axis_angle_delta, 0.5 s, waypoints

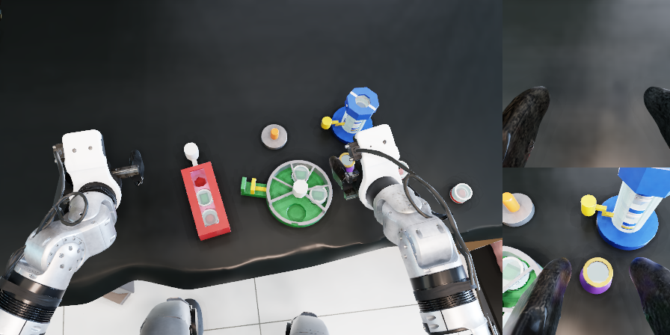R 370 -139 51, 71 28 -65, 36 -93 -1, 41. L 323 235 69, 74 21 -64, 27 -96 0, 69. Camera 91 -8 723, 35 3 -94, 9 -100 0

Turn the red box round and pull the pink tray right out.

right position: 0.1 -0.2 0.1; rotation: -0.52 -0.31 -0.79 0.3; gripper: 4.2
left position: 0.0 0.1 0.1; rotation: -0.11 -0.78 0.62 0.1; gripper: 6.9
